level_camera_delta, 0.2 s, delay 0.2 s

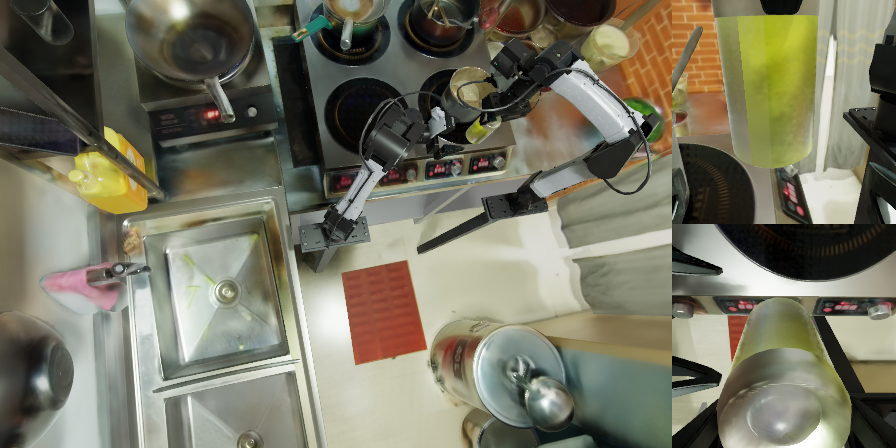R 521 859 513, 0 100 0, 98 0 20, 57. L 457 944 509, 100 0 6, 6 -1 -100, 90. Camera 1415, 10 97 23, 100 -10 0

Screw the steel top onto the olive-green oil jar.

R499500501500500500490 L517495503499500500501
